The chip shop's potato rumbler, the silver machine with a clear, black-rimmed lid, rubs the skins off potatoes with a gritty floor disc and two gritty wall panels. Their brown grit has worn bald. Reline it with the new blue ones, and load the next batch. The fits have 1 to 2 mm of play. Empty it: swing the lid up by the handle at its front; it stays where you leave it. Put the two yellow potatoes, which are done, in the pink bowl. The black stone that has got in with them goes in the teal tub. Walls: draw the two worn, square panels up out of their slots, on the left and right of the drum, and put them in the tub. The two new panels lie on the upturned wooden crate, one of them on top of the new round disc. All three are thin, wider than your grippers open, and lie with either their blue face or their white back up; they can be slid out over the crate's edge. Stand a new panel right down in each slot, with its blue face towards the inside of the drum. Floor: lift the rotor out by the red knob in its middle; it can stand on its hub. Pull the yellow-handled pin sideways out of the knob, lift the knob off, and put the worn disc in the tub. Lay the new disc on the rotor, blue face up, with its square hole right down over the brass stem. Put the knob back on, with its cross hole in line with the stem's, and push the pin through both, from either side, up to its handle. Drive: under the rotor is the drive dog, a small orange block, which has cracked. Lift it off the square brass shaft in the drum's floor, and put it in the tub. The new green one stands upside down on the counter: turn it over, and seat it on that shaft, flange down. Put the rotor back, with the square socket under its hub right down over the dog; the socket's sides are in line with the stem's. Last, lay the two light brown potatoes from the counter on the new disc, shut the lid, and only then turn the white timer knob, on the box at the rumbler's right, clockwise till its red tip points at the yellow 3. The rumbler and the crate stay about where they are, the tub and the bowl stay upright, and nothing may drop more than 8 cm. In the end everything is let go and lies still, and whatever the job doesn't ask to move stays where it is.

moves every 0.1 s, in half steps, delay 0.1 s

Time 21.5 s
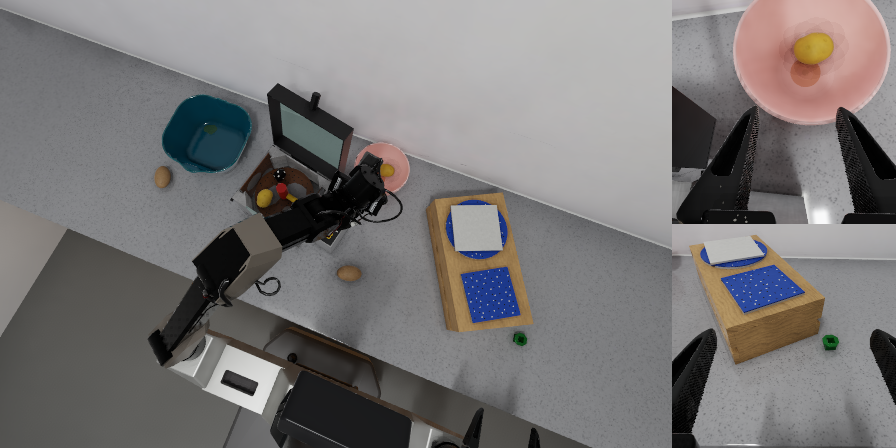C576 R583680201535511593594501465100 L519696325532570564587504452050

L444454460489496509500
L440458465485496511500
L439460469485496511500
L437464483486496508500
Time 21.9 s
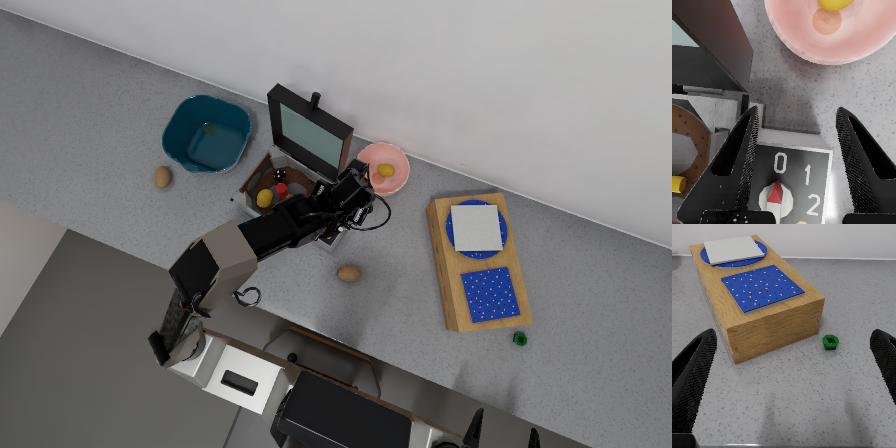C576 R583680201535511593594501465100 L508691316523580556588508453050

L429470495484494509500
L424474504483494511500
L423482508484496509500
L422488511486496508500
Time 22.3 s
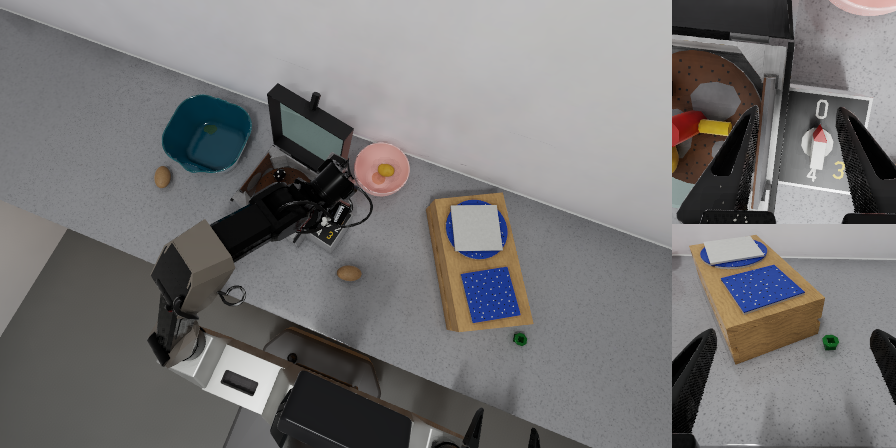C576 R583680201535511593594501465100 L495687314516588545588508453050

L418492511488494507500
L417498509488496507500
L416500507487496505500
L416500507487496505500
